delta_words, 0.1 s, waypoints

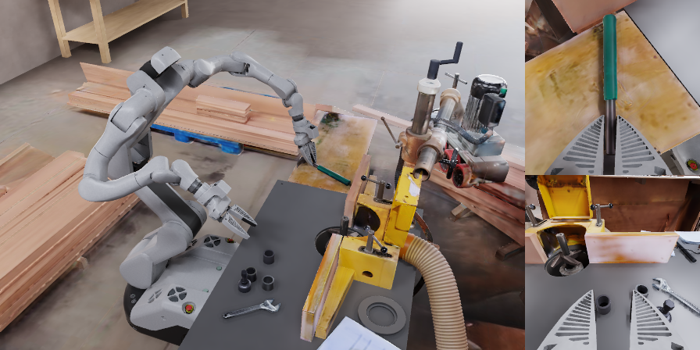R -49 1127 1292, 77 56 -30, -36 0 -93, 61. L 250 1252 1945, 32 93 -16, -73 13 -67, 17. Camera 1288, 0 56 83, 100 0 0

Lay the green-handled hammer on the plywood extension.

R down 1 ccw 1 tipleft 1 open 1 L right 4 down 8 near 2 tipaway 0 close 17
